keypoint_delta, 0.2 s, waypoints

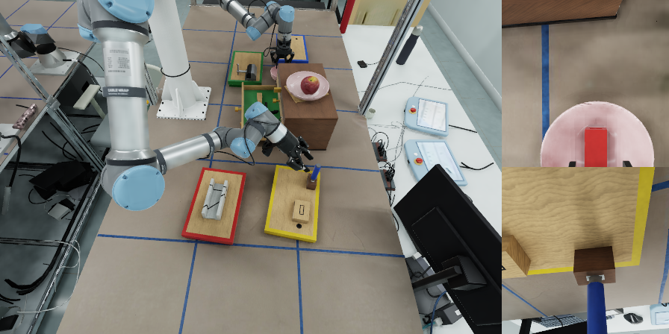R 240 828 593, 71 65 -27, 35 0 94, 62. L 190 918 1374, 0 100 0, -100 0 7, 46. Camera 1006, 1 82 57, 100 -1 0

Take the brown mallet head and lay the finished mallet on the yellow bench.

R491500516498503506500496496 L500500500
